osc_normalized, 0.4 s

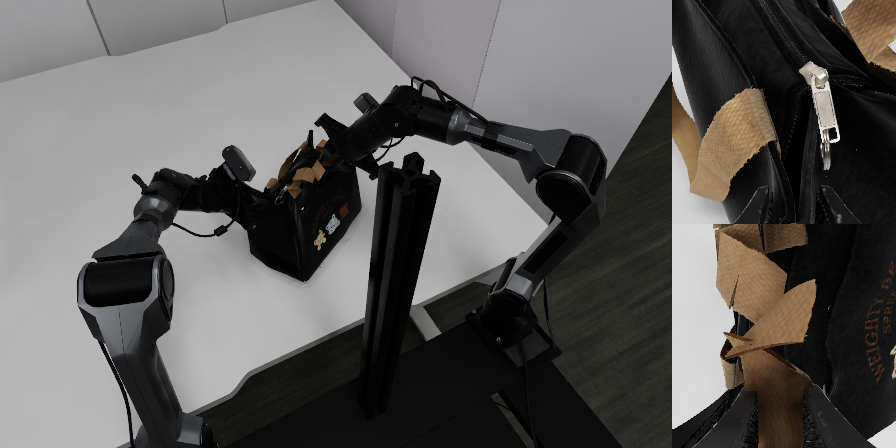R 334 -106 264, 51 31 -80, -66 -45 -60, 18. L 378 28 176, 18 -72 -67, -98 -12 -14, 17. Camera -274 186 937, 55 -28 -79, -45 -89 0

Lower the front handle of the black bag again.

[-0.220, -0.148, -0.185, -0.002, -0.001, -0.008, 1.00, 0.000, 0.000, 0.000, 0.000, 0.000, 0.000, 1.00]
